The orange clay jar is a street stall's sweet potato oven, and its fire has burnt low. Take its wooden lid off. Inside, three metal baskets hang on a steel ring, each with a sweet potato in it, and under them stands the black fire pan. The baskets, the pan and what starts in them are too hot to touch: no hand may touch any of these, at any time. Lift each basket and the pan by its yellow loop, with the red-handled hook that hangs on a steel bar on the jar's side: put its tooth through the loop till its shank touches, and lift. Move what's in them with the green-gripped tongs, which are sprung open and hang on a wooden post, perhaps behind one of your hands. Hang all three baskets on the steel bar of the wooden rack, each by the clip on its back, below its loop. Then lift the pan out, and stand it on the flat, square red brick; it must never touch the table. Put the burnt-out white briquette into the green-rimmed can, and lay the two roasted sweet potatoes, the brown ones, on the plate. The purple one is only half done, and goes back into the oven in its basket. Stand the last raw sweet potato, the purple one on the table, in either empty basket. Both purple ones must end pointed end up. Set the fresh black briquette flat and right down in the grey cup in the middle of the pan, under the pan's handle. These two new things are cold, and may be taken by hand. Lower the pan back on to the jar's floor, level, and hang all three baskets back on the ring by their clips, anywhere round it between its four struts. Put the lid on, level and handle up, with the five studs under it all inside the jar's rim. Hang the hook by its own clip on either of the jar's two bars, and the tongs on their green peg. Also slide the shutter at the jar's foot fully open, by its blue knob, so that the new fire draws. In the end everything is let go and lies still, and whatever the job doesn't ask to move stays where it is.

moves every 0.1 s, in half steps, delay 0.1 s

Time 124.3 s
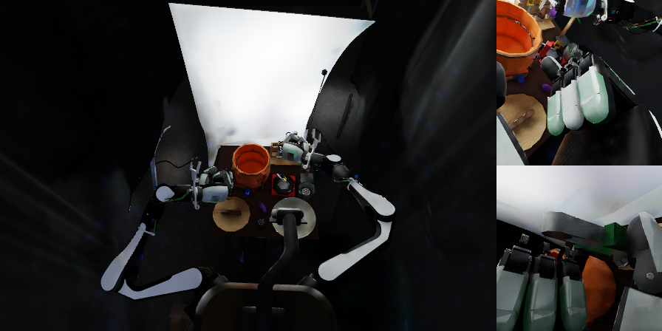C560 R540769435504579561600499493042 L467739379514563576595512473040

R494518500
R496514500
R498516500
R500512498
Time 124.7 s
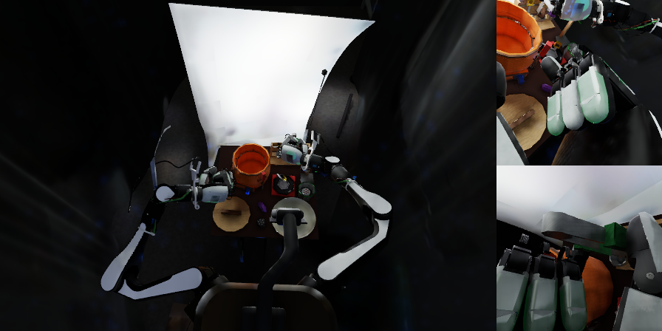C560 R540772435504580560600499494043 L467739379514563576595512473040

R498510498
R498510500
R498510500
R498512498
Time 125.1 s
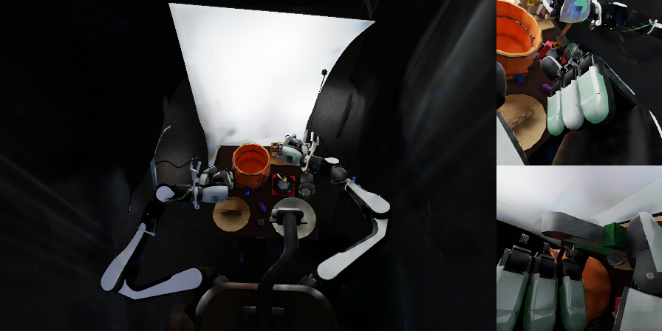C560 R540774435504580560600499494043 L467739379514563576595512473040

R498506498
hold
R500500500500498500474
R500500500500498500474
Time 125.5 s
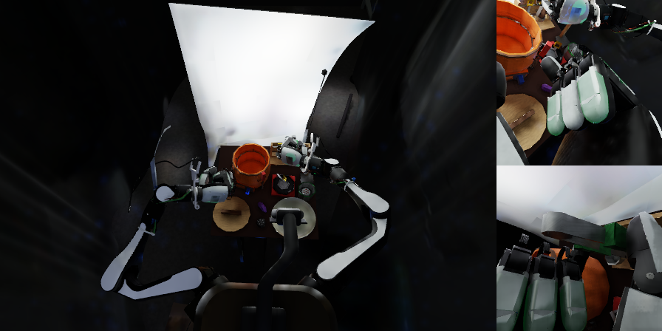C560 R540775435504580560600499494039 L467739379514563576595512473040

R500500500500500500482
R500500500500500500487
R500500500498500500487
R500500500500500500487
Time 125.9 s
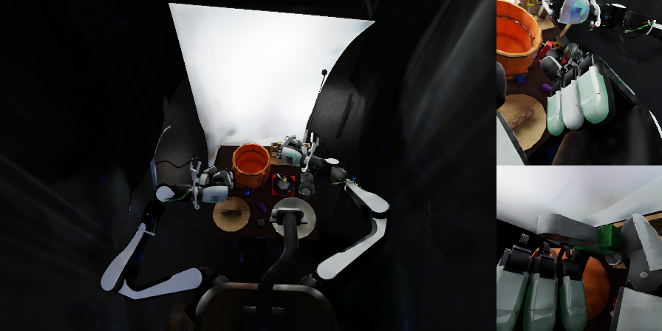C560 R540775435504580560600500494035 L467739379514563576595512473040

hold
hold
hold
hold
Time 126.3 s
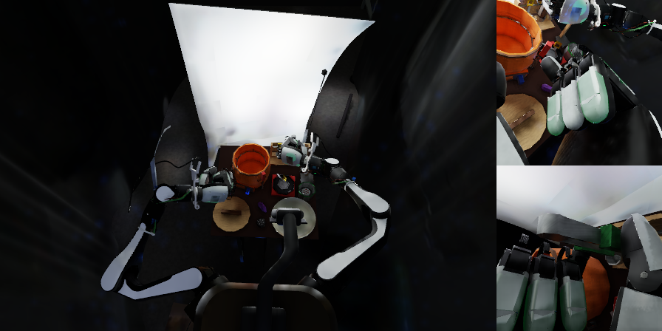C560 R540775435504580560600500494035 L467739379514563576595512473040

R502486498
R502474496
R502460496
R506454496
R507446478500500500490
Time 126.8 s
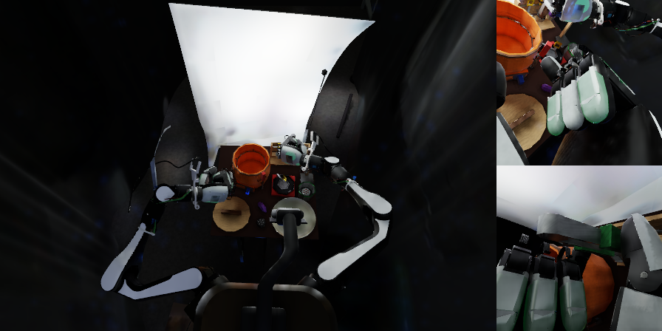C560 R539770434503580559600500495035 L467739379514563576595512473040

R506440462
R505446444496492502490
R506460432488488503490
R511474447490490501490
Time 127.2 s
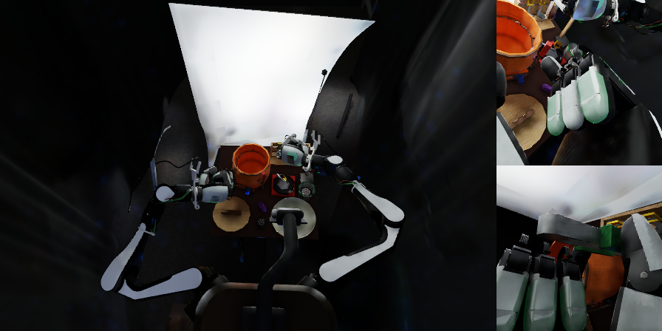C560 R538762423499585553600501499035 L467739379514563576595512473040

R509474447492490500490
R504478436486488501490
R503478444488488501490
R501482442488486499490
